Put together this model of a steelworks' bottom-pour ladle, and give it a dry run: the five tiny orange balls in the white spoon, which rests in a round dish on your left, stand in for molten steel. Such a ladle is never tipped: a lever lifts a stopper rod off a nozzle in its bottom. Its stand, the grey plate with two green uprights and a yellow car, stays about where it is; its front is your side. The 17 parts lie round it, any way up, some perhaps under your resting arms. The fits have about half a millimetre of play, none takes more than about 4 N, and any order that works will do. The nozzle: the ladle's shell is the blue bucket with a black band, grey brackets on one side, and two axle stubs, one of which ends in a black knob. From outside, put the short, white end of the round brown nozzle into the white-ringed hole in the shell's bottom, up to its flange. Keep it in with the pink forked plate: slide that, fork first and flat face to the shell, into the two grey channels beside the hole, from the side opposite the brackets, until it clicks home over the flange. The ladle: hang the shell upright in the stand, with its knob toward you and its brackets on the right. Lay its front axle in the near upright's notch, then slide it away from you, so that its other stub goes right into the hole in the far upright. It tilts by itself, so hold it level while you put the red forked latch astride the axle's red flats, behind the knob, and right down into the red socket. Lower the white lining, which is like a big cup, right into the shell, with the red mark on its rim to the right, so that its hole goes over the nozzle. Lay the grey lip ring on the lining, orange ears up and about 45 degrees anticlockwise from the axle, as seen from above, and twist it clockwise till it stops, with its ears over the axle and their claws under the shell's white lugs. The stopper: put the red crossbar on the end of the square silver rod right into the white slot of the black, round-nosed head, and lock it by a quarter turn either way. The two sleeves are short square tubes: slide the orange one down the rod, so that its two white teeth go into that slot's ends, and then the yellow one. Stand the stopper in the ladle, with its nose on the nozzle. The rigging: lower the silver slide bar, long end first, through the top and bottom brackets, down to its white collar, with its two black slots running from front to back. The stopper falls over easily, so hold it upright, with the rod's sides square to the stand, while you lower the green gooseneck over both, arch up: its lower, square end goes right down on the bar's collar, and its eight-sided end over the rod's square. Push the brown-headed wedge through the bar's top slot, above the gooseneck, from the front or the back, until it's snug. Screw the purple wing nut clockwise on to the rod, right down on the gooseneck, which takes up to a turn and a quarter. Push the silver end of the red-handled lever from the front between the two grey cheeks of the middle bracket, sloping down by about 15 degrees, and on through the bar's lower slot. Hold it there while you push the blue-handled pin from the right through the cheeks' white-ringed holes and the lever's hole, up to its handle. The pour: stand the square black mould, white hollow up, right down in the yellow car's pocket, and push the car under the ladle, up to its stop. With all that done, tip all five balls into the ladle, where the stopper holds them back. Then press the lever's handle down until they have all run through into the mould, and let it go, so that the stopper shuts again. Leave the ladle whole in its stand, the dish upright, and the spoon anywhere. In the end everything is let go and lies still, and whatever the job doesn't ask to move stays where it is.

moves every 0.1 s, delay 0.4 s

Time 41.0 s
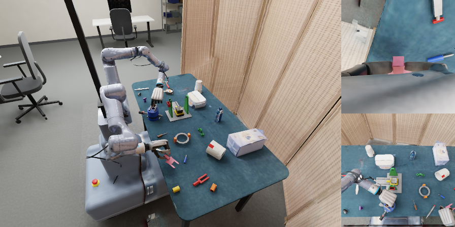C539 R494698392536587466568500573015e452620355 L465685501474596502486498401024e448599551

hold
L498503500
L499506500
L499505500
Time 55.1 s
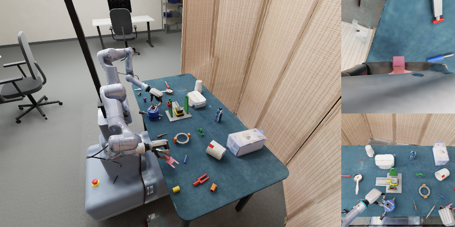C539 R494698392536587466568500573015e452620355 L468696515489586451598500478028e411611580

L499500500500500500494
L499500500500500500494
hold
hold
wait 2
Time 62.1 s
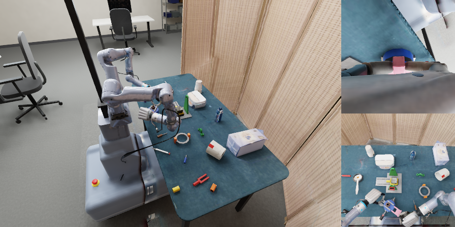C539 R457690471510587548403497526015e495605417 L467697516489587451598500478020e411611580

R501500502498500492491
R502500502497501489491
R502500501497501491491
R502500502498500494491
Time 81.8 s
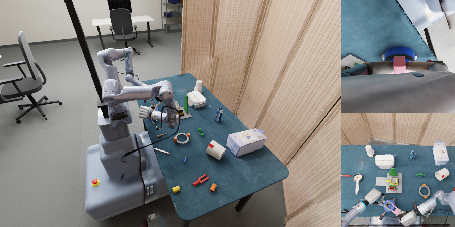C539 R458690473513588546404501526015e495603418 L467697516489587451598500478020e411611580

R500501502502500504491
R500501502
R500500502500500497491
R500500502499501494491
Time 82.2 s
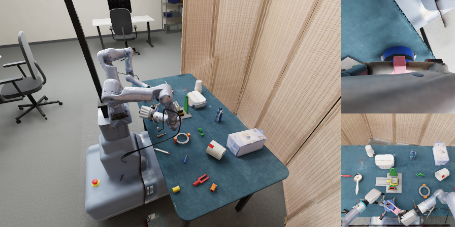C539 R459690474507588547404493527015e494607418 L467697516489587451598500478020e411611580

R501501502498501493491
R501502502498500493491
R502502502499500495491
R502502502
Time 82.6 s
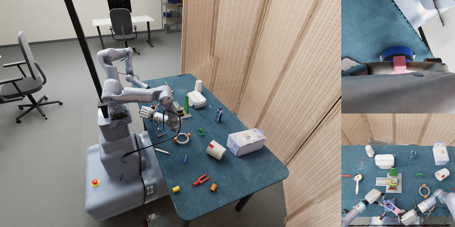C539 R458690474507587548404493527015e494608418 L467697516489587451598500478020e411611580

R502502502501500502491
R502502502502500505491
R501502501501500503491
R501501501
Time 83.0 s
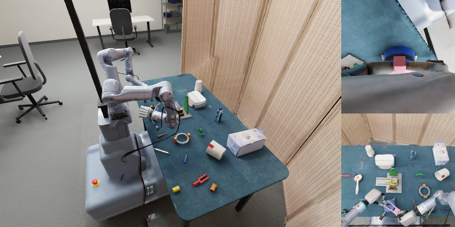C539 R458690474513588546404500527015e495604419 L467697516489587451598500478020e411611580

hold
hold
R500500500
hold
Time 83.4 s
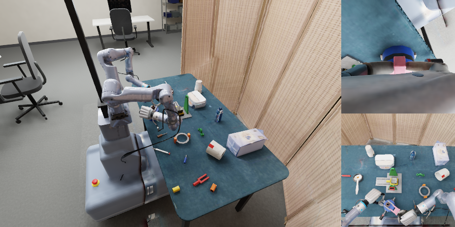C539 R459690474509588547404496526015e494607418 L468697516489587451598500478020e411611580

hold
hold
hold
hold
hold
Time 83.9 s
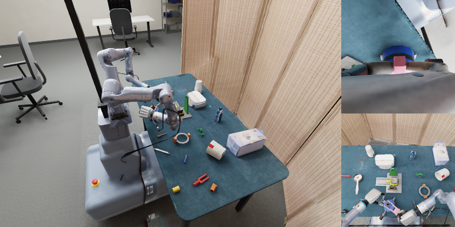C539 R458690475509588547404496527015e494607419 L467697516489587451598500478020e411611580

hold
R500500503
R501500506
R502499508
R502499508
R501500508
R501500508
R502499508
R503499508
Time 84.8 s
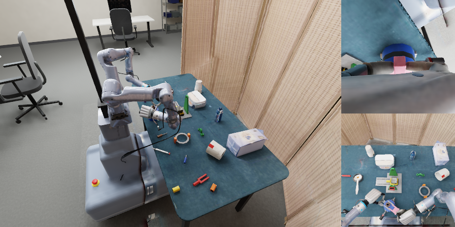C539 R459690476510588547404496526015e494606420 L467697516489587451598500478020e411611580

R503499508
R502499508
R502498509
R503498510
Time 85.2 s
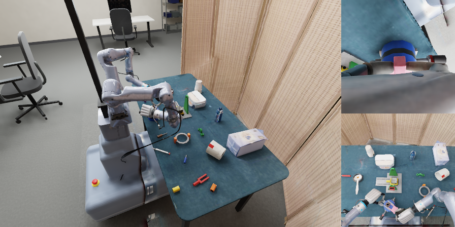C539 R460690479510588547404496526015e494607421 L467697516489587451598500478020e411611580

R503499510
R503499509
R502498509
R503498510
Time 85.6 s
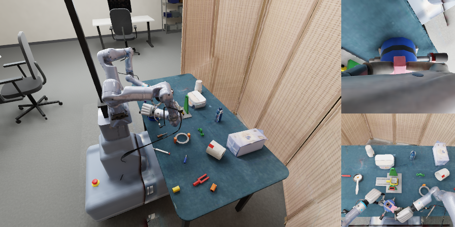C539 R460690482509588547404496526015e494607423 L468697516489587451598500478020e411611580

R503498511
R503498511501500500491
R502498507
R501498504
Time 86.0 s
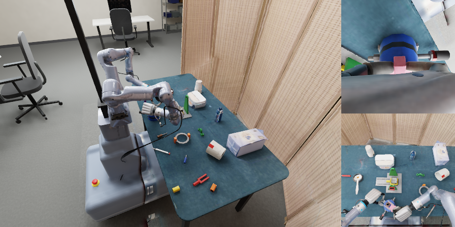C539 R461690484509588547403497526015e493608424 L468697516489587451598500478020e411611580

R501498503
R501498503
R501498503
R501498503
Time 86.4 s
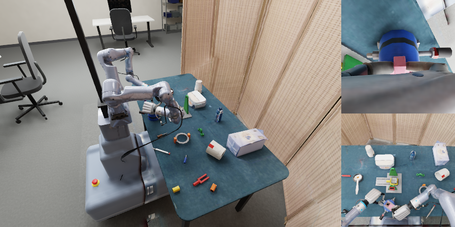C539 R462690487509588547403497526015e493608426 L468697516489587451598500478020e411611580

R500498502
R500499502
R501499503
R501499504
R501499504
R501498505
R501498504
R501499504
R501499504
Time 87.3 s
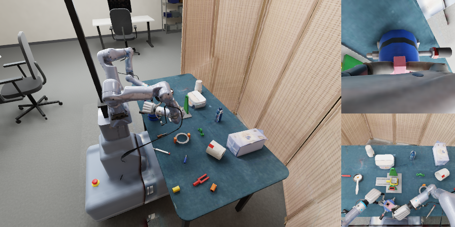C539 R462690487509588547403497525015e493608426 L468697516489587451598500478020e411611580

R501499504
R501499504
R501499504
R501499504
R501499504
R501498502501500500514
R501498501501500500507
R501498501
hold
R501499501500501500511
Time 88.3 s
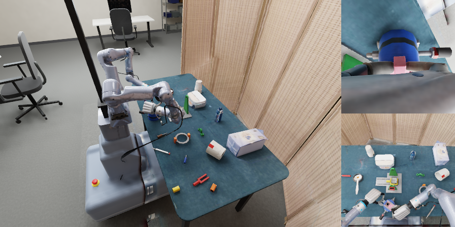C539 R462690487509588547403496525015e493608426 L468697516490587451598500479020e411611580

R501499501500501500511
R500501499500500500506
R500502499
hold
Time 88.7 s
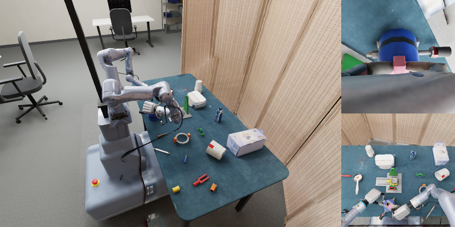C539 R462689487509588547403496525016e493608426 L468697516489587451598500478020e411611580

hold
R500493499499500500523
R500484499499501500523
R499488506500508500535
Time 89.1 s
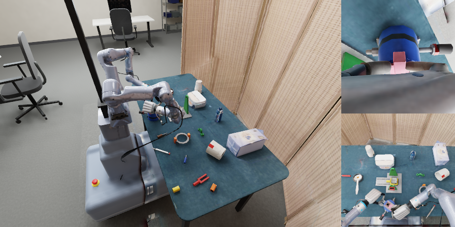C539 R462689488509587548403496525020e493608426 L467697516489586451598500478020e411611580

R498498512501516499528
R498505513500519500534
R499506512500520500525
R500506512500518500523
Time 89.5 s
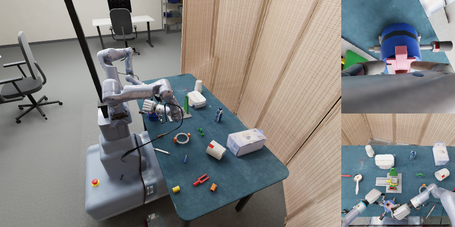C539 R463685489512587547405497530051e494604424 L467697515489586451598500478020e411611580

R499505510499516501515
R499504509500513501507
R498504506500508501500
R499505505500504501500
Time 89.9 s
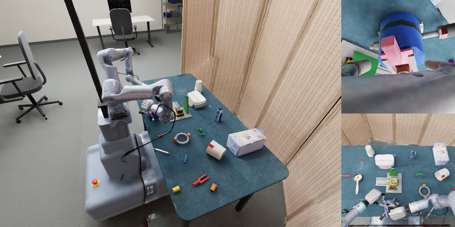C539 R462687493525586544415498552086e495603419 L467697515489586451598500478020e411611580

R499504505500503501500
R500505505500503500500
R499504504501503501500
R498502503
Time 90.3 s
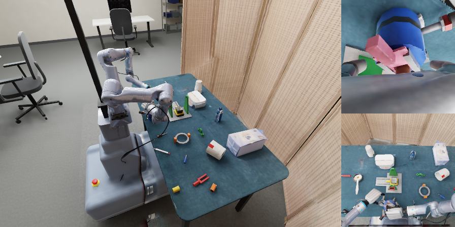C539 R463690496532586539424499565095e495606414 L467697515489586451598500478020e411611580

R499499502
R499498501
R498498501
R499498501
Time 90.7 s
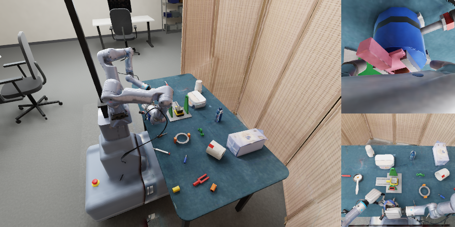C539 R463692498533587538426499568095e494609414 L467697516489587451598500478020e411611580

R499498501
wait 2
R500502501
R501505502
R501506502
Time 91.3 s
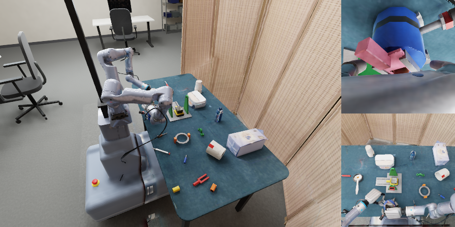C539 R463691498533586538427498568095e494610414 L467697516489587451598500478020e411611580

R501506501
R501507501499499500500
R501507501
R500504501
R499502500
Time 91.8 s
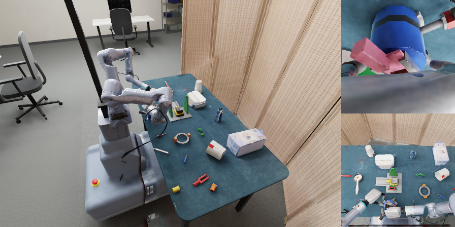C539 R464693499533586538427498568095e494611415 L467697516489587451598500478020e411611580

hold
hold
hold
hold
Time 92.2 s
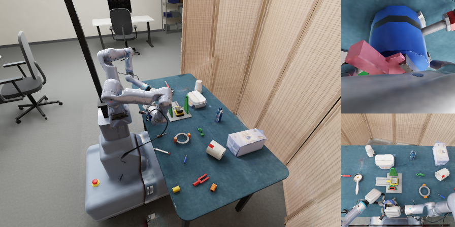C539 R464695500533587538426498568095e494612416 L467697516489587451598500478020e411611580

hold
R500501498500500499495
R500502497500501499495
R500502498500501500490
R500501499499500500492
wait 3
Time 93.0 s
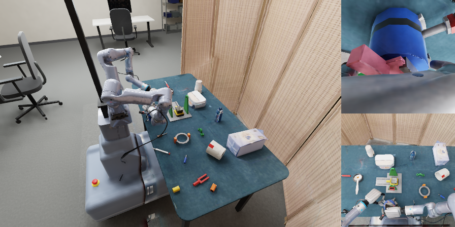C539 R464695499534586538426499568093e494612415 L467697516489587451598500478020e411611580

hold
R501500500500500500460
R501500500500500500460
R500500500500500500460
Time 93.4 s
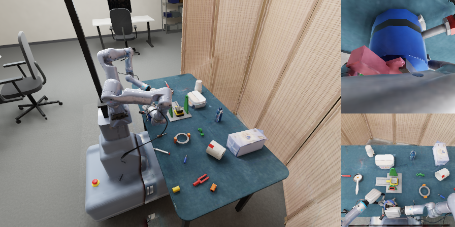C539 R464695499533586538426499567088e494612415 L467697516489587451598500478020e411611580

R500500500500500500460
R500500501500500500460
hold
hold
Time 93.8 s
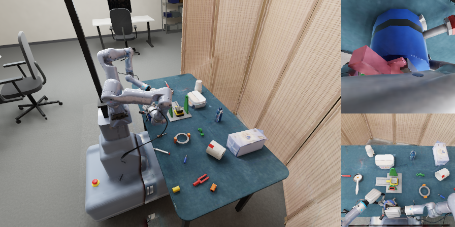C539 R464695499534586537426500567085e494612415 L467697516489587451598500478020e411611580

hold
hold
L500500499500500500514
L500500499500500500507
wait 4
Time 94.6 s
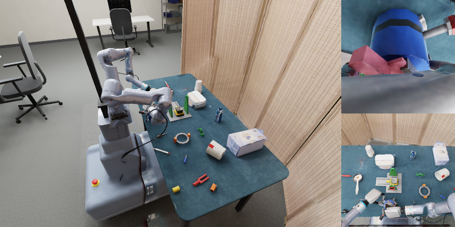C539 R464695499534587537426500567085e494612415 L467697516489587451598500478020e411611580

hold
hold
L500500499500500501511
L500500499500500501511
L500500500500500500505
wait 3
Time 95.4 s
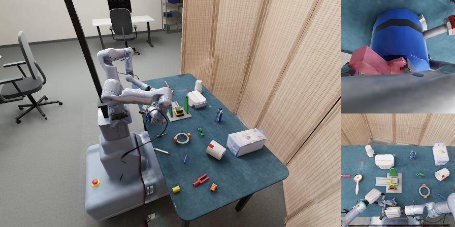C539 R464695499534587537426500567085e494612415 L467697516489586451598500478022e411611580

L501495503
L501490506
R500496499 L502483510
R500491498 L503478512
R501489499 L502476518
